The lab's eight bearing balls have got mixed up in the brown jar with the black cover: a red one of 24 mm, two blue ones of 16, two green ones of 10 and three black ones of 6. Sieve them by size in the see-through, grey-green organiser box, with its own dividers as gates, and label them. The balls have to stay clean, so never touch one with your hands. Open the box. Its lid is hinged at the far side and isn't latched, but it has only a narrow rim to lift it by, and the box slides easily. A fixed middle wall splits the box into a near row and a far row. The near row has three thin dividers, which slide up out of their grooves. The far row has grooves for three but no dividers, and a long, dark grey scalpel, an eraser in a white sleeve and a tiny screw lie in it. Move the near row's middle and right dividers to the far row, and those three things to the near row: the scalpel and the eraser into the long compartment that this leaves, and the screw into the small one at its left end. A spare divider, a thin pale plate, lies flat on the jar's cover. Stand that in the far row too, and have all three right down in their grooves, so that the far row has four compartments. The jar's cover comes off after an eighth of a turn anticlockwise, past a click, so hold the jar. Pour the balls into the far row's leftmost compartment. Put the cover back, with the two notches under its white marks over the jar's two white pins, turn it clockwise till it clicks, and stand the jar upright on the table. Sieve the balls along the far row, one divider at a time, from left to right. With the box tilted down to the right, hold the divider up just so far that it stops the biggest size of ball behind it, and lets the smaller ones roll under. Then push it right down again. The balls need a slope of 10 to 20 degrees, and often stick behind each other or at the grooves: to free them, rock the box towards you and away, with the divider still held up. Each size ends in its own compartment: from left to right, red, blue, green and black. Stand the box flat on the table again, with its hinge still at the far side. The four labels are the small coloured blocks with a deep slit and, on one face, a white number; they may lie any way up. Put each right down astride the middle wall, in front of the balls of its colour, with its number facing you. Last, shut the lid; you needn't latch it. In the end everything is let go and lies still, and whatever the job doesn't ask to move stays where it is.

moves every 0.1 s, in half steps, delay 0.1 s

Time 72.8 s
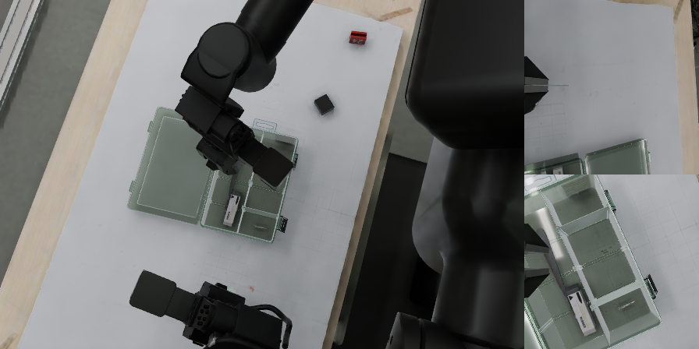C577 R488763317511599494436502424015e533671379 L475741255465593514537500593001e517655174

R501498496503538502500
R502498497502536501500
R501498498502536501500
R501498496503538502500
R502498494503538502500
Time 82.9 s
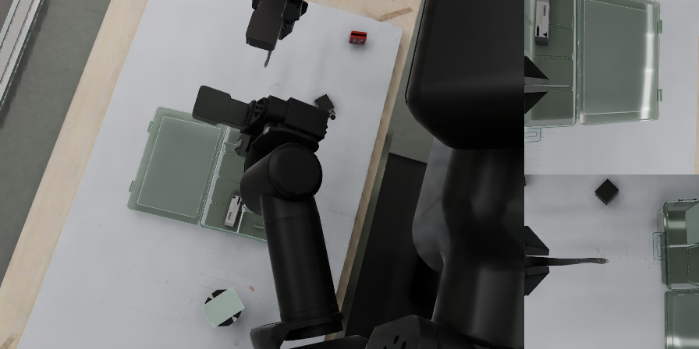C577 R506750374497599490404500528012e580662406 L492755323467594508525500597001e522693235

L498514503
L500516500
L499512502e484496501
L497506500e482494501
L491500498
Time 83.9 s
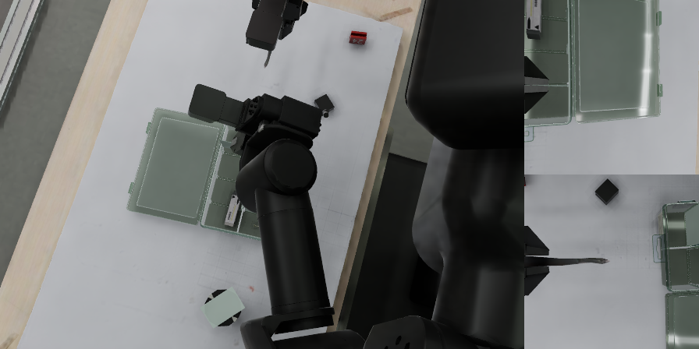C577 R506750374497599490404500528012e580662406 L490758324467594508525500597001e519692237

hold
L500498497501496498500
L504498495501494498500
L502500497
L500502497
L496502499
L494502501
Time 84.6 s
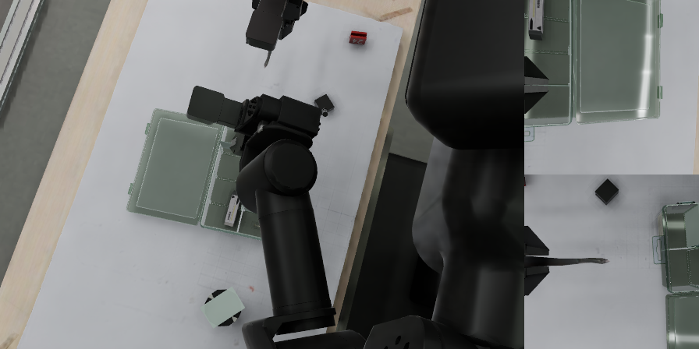C577 R506750374497599490404500528012e580662406 L490758324467594508522500597001e519692236

L496500502e483494499
Le486496499
L498500496
L499502494
L501502496
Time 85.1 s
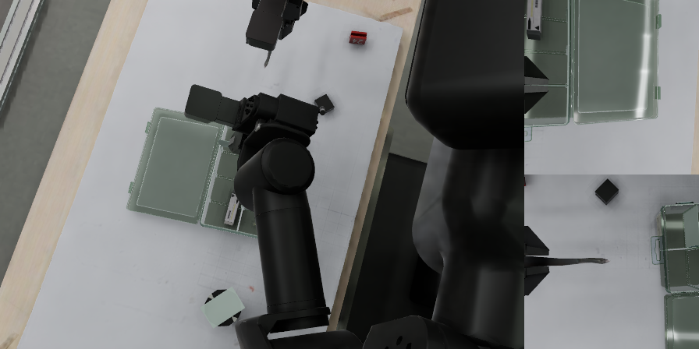C577 R506750374497599490404500528012e580662406 L489758324467594508522499598001e517692237

L501502496
L501502496
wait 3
L500502500
L498504503500496500499
L498506503
L500506503
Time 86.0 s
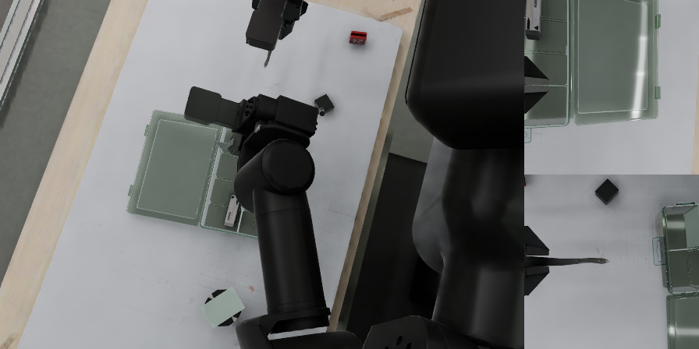C577 R506750374497599490404500528012e580662406 L489759324467594507521500598001e517692237

L498506503
L499506504e486496502
L499504502e486496502
L496500502
L496498502
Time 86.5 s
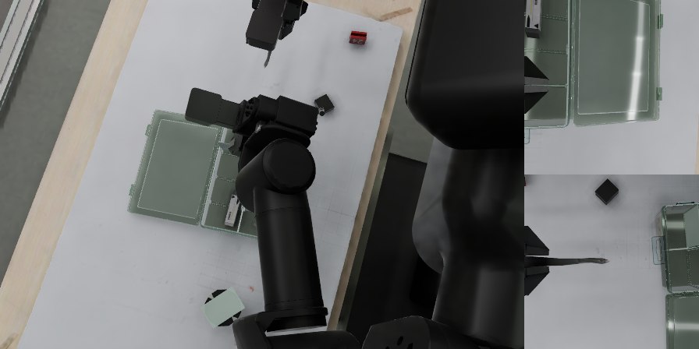C577 R506750374497599490404500528012e580662406 L489760324467594507521500598001e516691237

L496498502
L498498503
L498498503
L496498502
L496498502
L498498503
L498498503
L496498502
L496498502
L498498503
L499502502501500506500
L502506501503500510500
L508510499503500510500
L510512497503498510499
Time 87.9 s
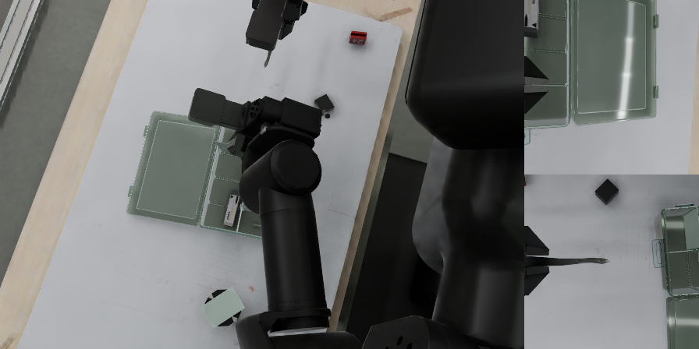C577 R506750374497599490404500528012e580662406 L488760324462592508521500598001e517692237

L507518500502500507500
L506524499
L503520500
L503514502502498501500
L502514504
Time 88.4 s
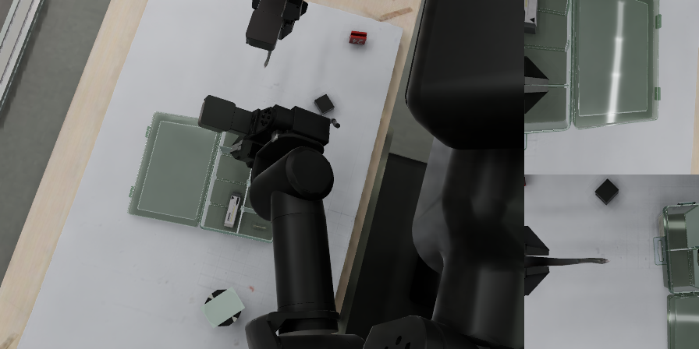C577 R506750374497599490404500528012e580662406 L489765323458590509520500598001e519692236

L505514504e494498505
L502512504e491498505
L498510503
L496506502
L498502503
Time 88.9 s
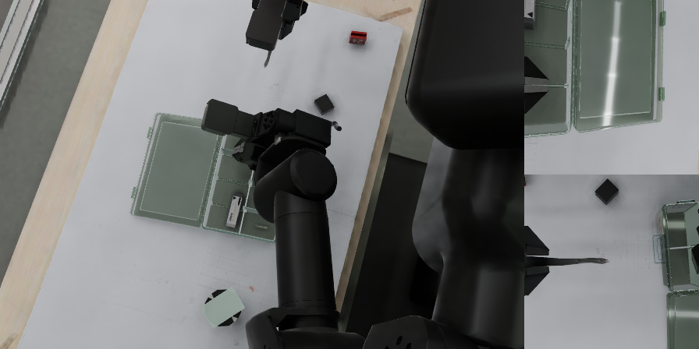C577 R506750374497599490404500528012e580662406 L490768323458590509520500598001e519692237

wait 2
L499502502500500500540
L499502502500500500540
L500498503500500500535
L499496504500500500516
L499496504502500501506
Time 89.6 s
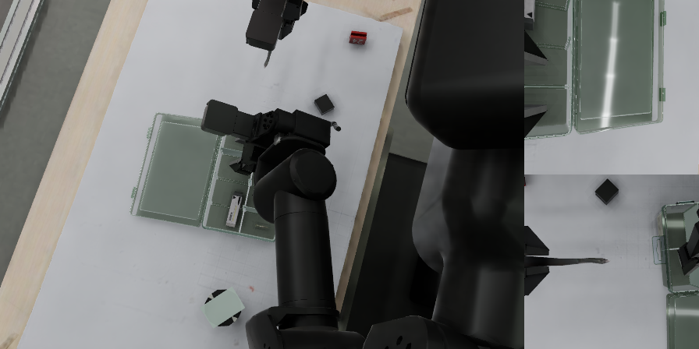C577 R506750374497599490404500528012e580662406 L490769323458590509520500598042e519692237

L499498504
hold
hold
hold
L500464500
L500430500
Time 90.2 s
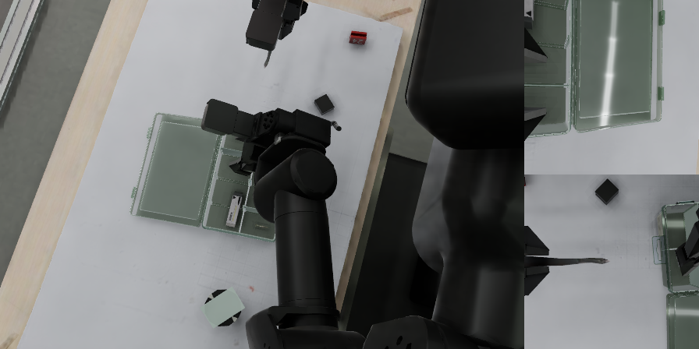C577 R506750374497599490404500528012e580662406 L490767324457590509520500598045e519692237

L491436478499500492500
L487456452498500483500
L481474455497500490500
L483490454497500490500
L488506440498500483500
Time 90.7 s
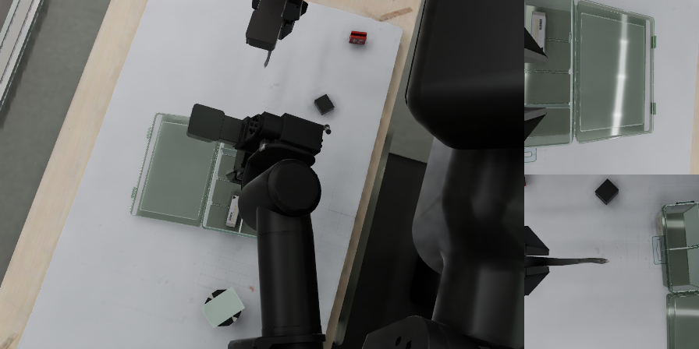C577 R506750374497599490404500528012e580662406 L489757316466594507520500598045e514690228

L479510429496498482500
L484504455497498488500
L484504455499500489500
L487508442498500483500
L481510430495498484500
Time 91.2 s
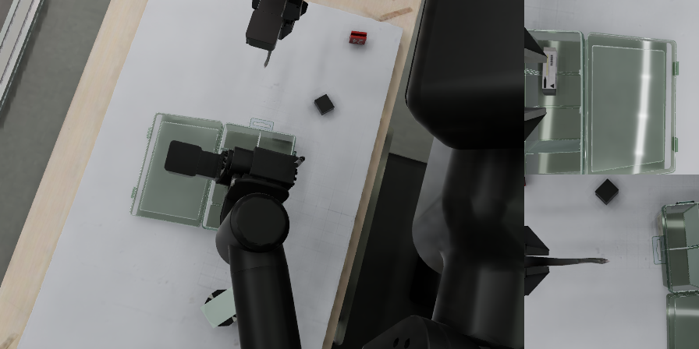C577 R506750374497599490404500528012e580662406 L488759301482598505520499598045e511687218

L484504455497500490500e475478470
L485504463496500492500e474478478
L490504464497500490500
L490504464497500490500
L490502470498500493500
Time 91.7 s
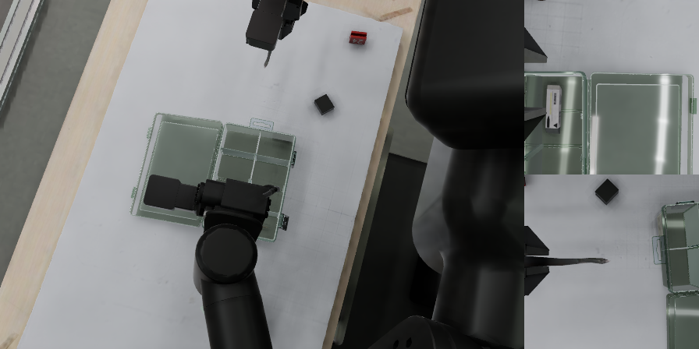C577 R506750374497599490404500528012e580662406 L486761290494600502520499598045e506682210

L489502479498500496500
L492502481
L491500483500498497500
L492500484499500494500e483484489
L492500484e480484493
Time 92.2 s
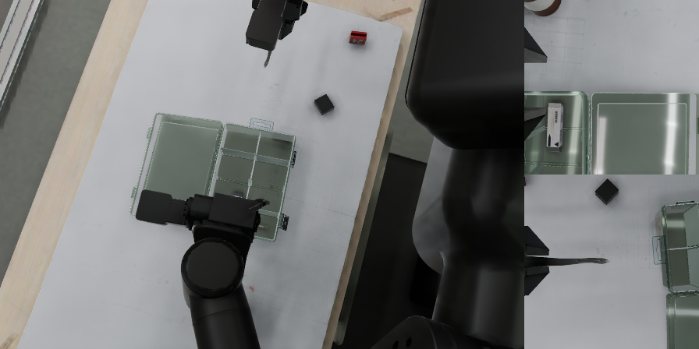C577 R506750374497599490404500528012e580662406 L485762285499600501520499598045e505680207

L491500483498500499500
L497500490
L497500498
hold
hold
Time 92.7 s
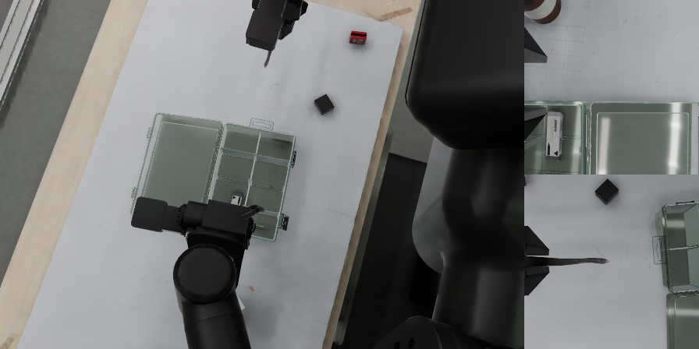C577 R506750374497599490404500528012e580662406 L484763283500600500520500598045e503678206

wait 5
L500506500
L499512502
L500528503
L500542503
L503544500
L504540498
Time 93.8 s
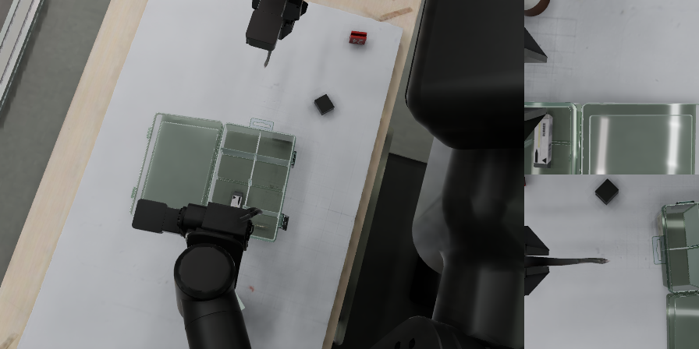C577 R506750374497599490404500528012e580662406 L484769283500600501520500598045e503679209

L506530499
L506524499
L507514513
L510506523
L510500530
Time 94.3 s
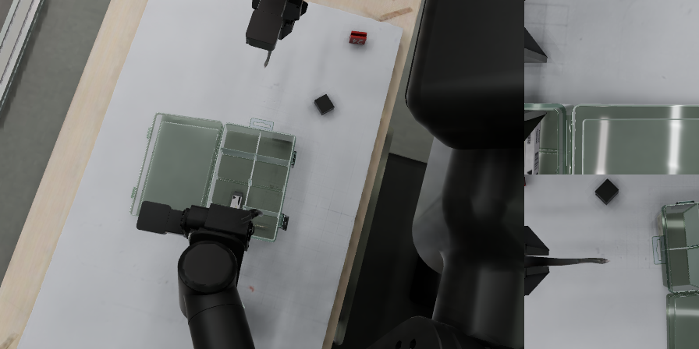C577 R506750374497599490404500528012e580662406 L484775284500600500520500598045e504681212

L505500529
L505500529
L504500528
L501478516
L499456504
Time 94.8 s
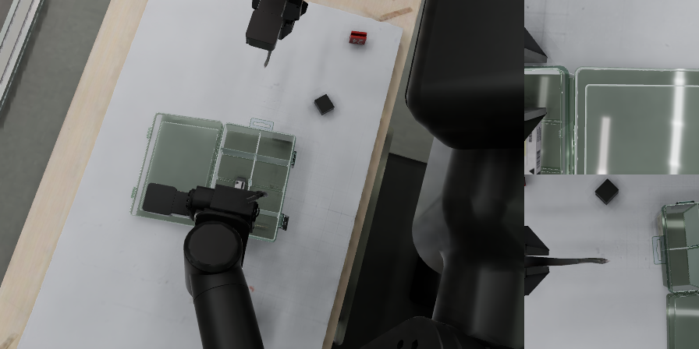C577 R506750374497599490404500528012e580662406 L486774291500600500520500598045e504683217

L496446499
L494446498
L510460523503500510500
L525472550505500519500e509510512
L537486546504500511500e506510515
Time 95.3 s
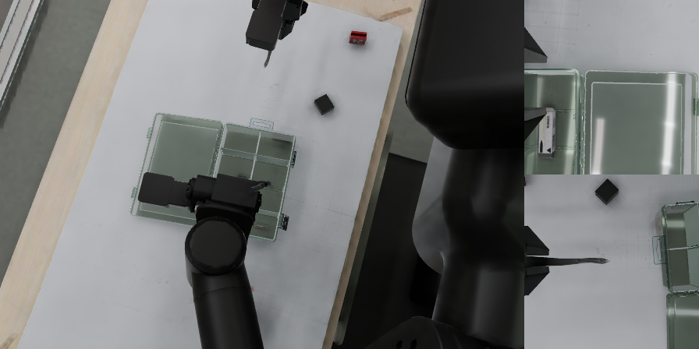C577 R506750374497599490404500528012e580662406 L486763293494600501519501598045e504682214

L537494544503502515500
L533496553505500524500
L548498552506502515500
L548500549505502516500
L539498550504500521500
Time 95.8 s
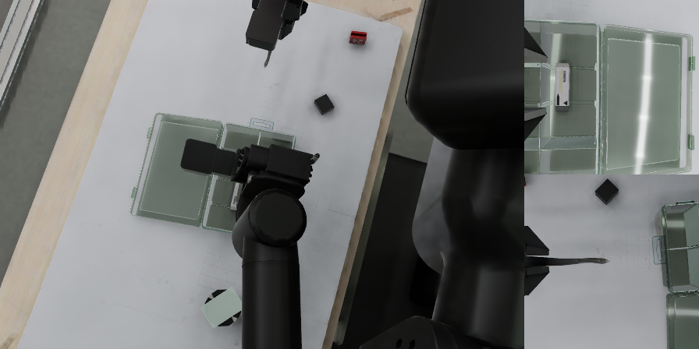C577 R506750374497599490404500528012e580662406 L494761306477597505520500598045e509686220

L546500548503500515500
L527502524502500507500
L523502520501500506500
L516500522501500508500
L525500524502500507500
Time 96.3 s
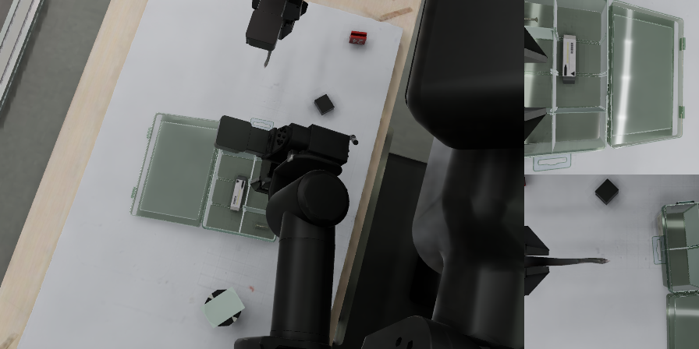C577 R506750374497599490404500528012e580662406 L500761315465594507520500598045e515690227

L518502516502500507500
L516502515501500506500
L515500514501500506500
L515500514
L514500511500500503500
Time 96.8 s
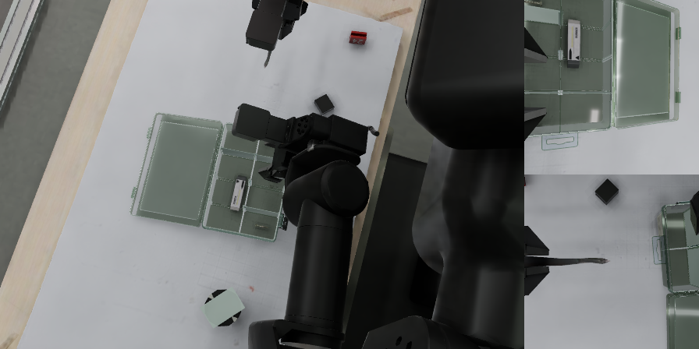C577 R506750374497599490404500528012e580662406 L503761319460591508520500598045e518692231

L511500511501498506500
L510502507
L509502502
hold
hold
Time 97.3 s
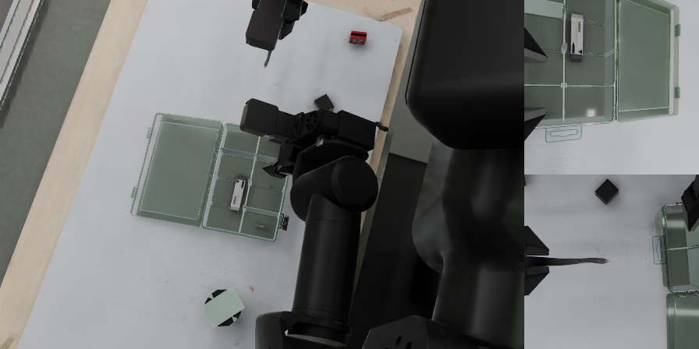C577 R506750374497599490404500528012e580662406 L505761321457590508520500598045e519692233

hold
hold
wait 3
L500510500500500500468
L500520500500500500468
L500522497500500500479
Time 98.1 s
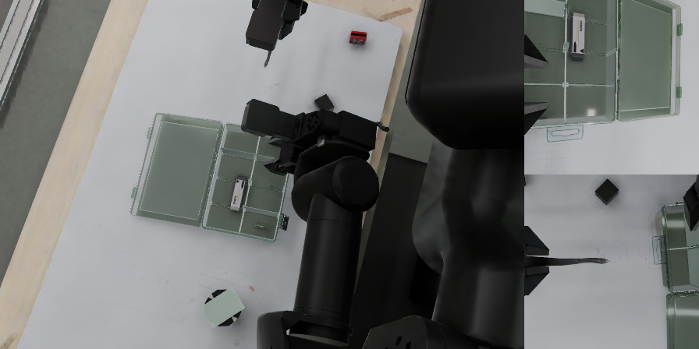C577 R506750374497599490404500528012e580662406 L505762321457590509520500598027e520692234

L500514497500500500495
L500512500
L500514500
L500516500
L500516500
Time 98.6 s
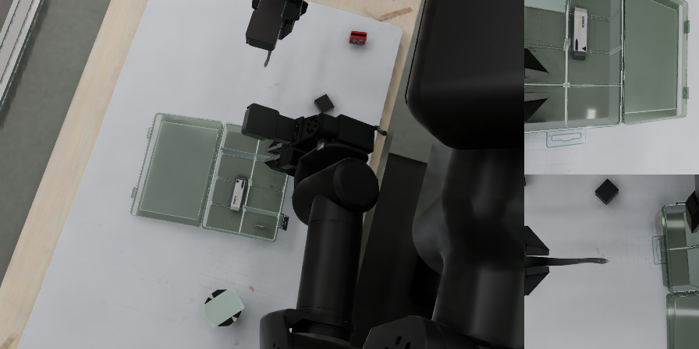C577 R506750374497599490404500528012e580662406 L505766321457590509519500598014e521693234

L500514500
L500508497
hold
hold
hold
L500502500500500500485
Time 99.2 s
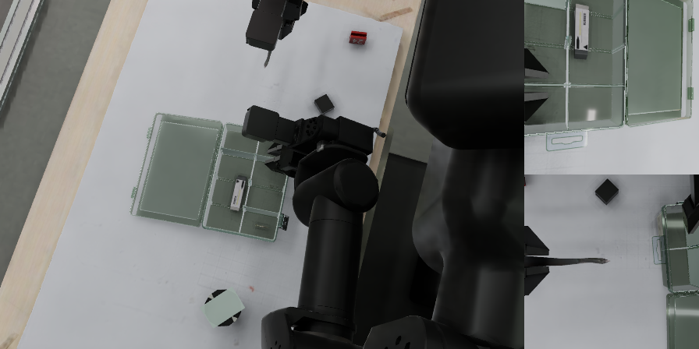C577 R506750374497599490404500528012e580662406 L505768321457590509519500598014e521693235

L500502500500500500485
L498502499500500500494
hold
hold
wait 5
L500480500
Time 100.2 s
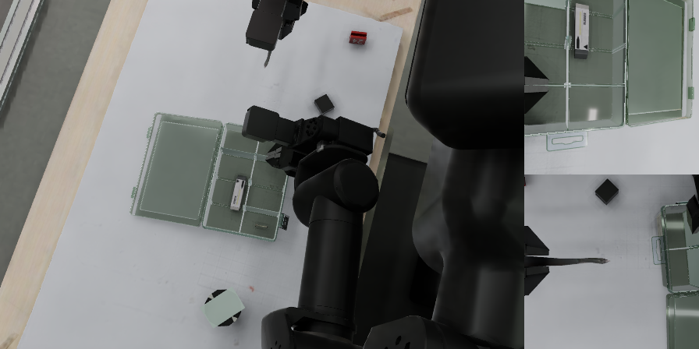C577 R506750374497599490404500528012e580662406 L505768321457590509520500598001e521693235

L501460498
L498448503
L496448505
L489440489
L482430471500504500500
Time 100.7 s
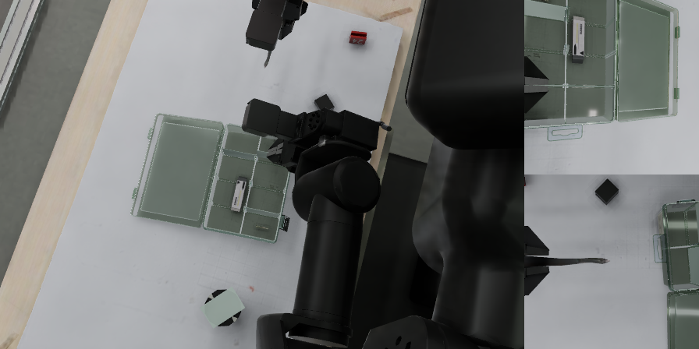C577 R506750374497599490404500528012e580662406 L505758320458590508519500598001e519692231

L470452454
L466474446503504500500e486484433
L468486437501506498500e489480429
L482490461
L481490463500502500500
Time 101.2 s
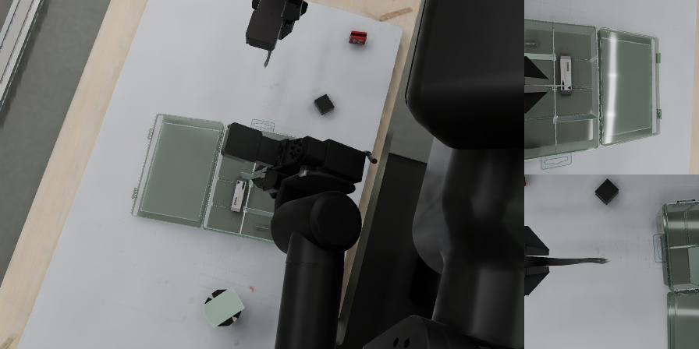C577 R506750374497599490404500528012e580662406 L499750307459591510523500597001e514688217

L476486449500504497500
L464486435498504499500
L475488463
L478488463500504500500
L475486450501506498500
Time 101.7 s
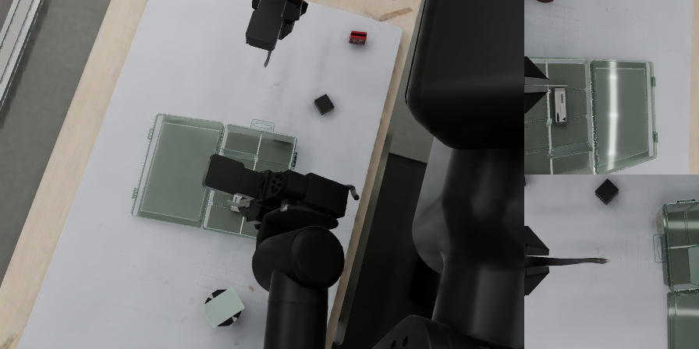C577 R506750374497599490404500528012e580662406 L494748295461591510526500597001e510681205

L462484435499504502500
L476488462
L475488463500504500500
L475486450
L462484435499504502500
